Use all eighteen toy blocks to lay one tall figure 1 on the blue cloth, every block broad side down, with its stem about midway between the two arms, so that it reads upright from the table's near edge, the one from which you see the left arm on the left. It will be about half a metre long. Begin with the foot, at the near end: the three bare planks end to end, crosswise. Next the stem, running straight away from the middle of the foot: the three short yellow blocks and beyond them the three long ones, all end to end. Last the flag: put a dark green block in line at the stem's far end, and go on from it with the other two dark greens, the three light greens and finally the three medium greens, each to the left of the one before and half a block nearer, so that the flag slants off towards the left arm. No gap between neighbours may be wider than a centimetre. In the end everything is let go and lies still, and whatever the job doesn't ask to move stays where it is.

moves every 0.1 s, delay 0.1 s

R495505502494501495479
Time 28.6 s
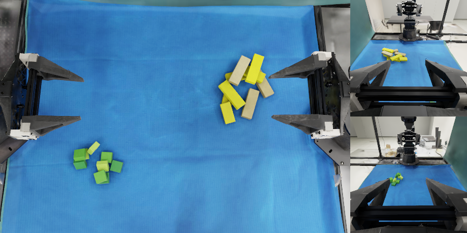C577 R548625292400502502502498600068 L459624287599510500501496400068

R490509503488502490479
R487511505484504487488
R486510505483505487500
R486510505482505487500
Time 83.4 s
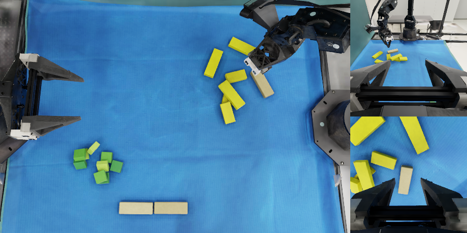C577 R564680330497600506583499556047 L459625287599510500501496400068

R507502482497510497500
R507503480497510497500
R504502486498505498500
R503505492499502499500
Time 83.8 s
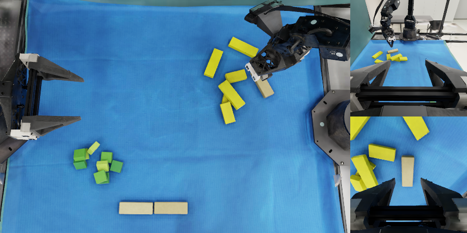C577 R566680325501600503589498546047 L459625287599510500501496400068

R501508496
R501509497
R501511496499501499500
R501511496
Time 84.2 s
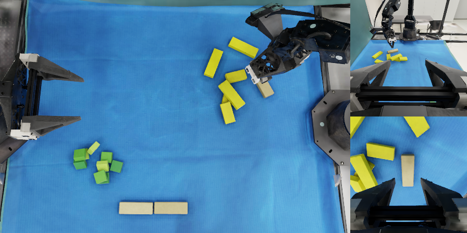C577 R566683324501600503590498544047 L459625287599510500501496400068

R501511496
R502510496
R501507497
R501504497
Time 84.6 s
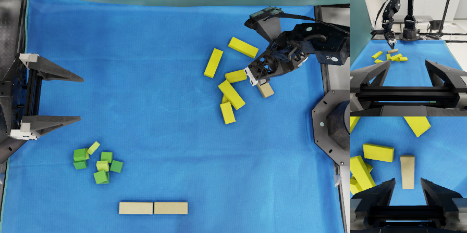C577 R566685324501600503590498543047 L459625287599510500501496400068

R501503497
R501503497
R501503497
R501502497
R501501498
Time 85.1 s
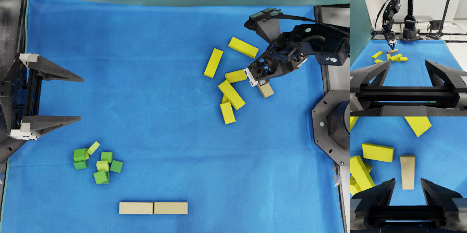C577 R566686324501600503590498543047 L459625287599510500501496400068

hold
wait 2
R500507499
R501513498
R500510499
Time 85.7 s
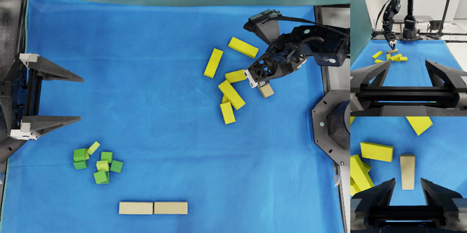C577 R566688323502600502590497544047 L459625287599510500501496400068

R500509500
R500509501
R500509500
R500509500
